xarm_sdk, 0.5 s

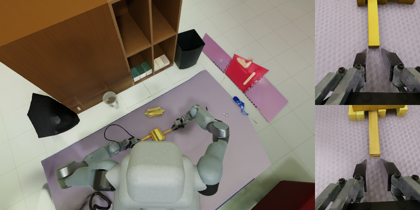R 365 -127 16, -31 56 -77, 87 49 0, 22. L 255 158 16, 31 -56 -77, -88 -48 0, 23. Camera 30 -10 1505, 35 1 -94, 2 -100 -1
right.set_servo_cartesian([364.9, -126.5, 15.9, -179.8, -39.6, 119.0])
right.set_gripper_position(189)
left.set_servo_cartesian([254.8, 157.5, 15.5, 179.7, -40.0, -61.0])
left.set_gripper_position(194)

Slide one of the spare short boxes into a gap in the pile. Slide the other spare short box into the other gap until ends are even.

right.set_servo_cartesian([365.7, -125.8, 16.1, -179.8, -39.9, 118.5])
right.set_gripper_position(111)
left.set_servo_cartesian([255.1, 160.3, 15.1, 179.7, -40.0, -61.1])
left.set_gripper_position(109)
